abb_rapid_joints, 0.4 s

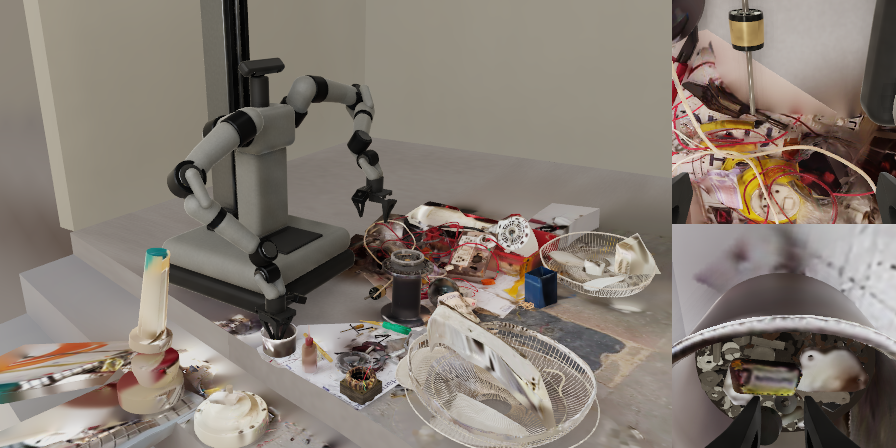R joints -19 69 -63 -108 -14 33 -37, 280 -294 44, -1 -1 -100, 100 -7 -1, 21. L joints -53 72 -75 -141 -6 59 -57, 298 185 274, -2 -1 -100, -100 -4 2, 89. Camera 1288 -1432 938, -54 77 -34, 82 58 0
T_ROB_R: MoveAbsJ [-19.2,69.0,-62.9,-107.9,-13.9,33.4,-37.3], vmax, fine, tool0;
T_ROB_R: g_MoveTo 20.6;
T_ROB_L: MoveAbsJ [-53.3,72.2,-74.7,-140.7,-5.9,58.7,-56.8], vmax, fine, tool0;
T_ROB_L: g_MoveTo 89.3;

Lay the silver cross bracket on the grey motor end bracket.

T_ROB_R: MoveAbsJ [-20.1,70.6,-63.3,-110.1,-13.4,33.8,-37.5], vmax, fine, tool0;
T_ROB_R: g_MoveTo 22.1;
T_ROB_L: g_MoveTo 89.2;
